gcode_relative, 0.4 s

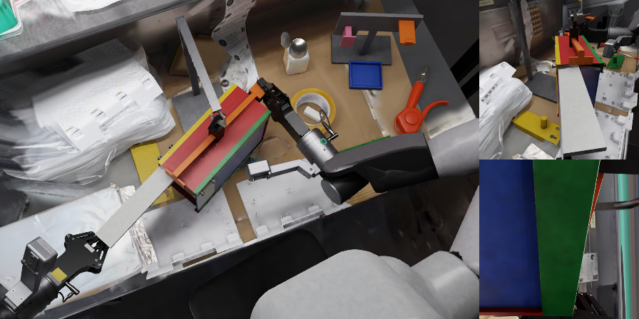R 468 -168 180, 99 12 -2, 3 -8 100, 21. L 356 247 158, 31 -81 -50, -93 -36 0, 4. Camera 135 75 1077, 24 -13 -96, -49 -87 0

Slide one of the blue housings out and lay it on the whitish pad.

T1 G91 G1 X0.0 Y0.0 Z0.0 A0.0 B0.0 C0.0 S0.0
T2 G91 G1 X-15.7 Y41.7 Z3.8 A0.0 B0.0 C0.0 S0.0
